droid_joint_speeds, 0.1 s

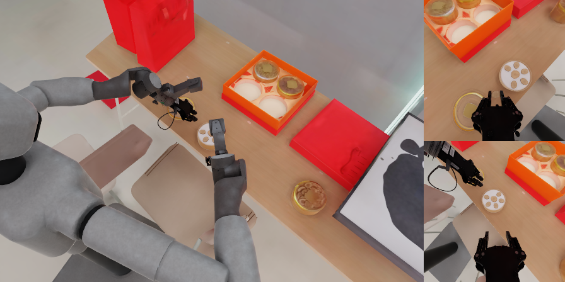R joints 60 86 -80 -117 72 37 4, 415 -285 112, 48 32 -82, 57 -82 0, 50. L joints -65 7 77 -61 -56 50 -8, 559 -101 69, 33 -48 -81, -83 -56 0, 24. Camera -52 -515 1096, 45 25 -86, 47 -88 0

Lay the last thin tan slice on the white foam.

[0.00, 0.00, 0.00, 0.00, 0.00, 0.00, 0.00, 0.28, 0.03, -0.37, -0.06, 0.25, -0.05, 0.03, 0.20, 0.73]
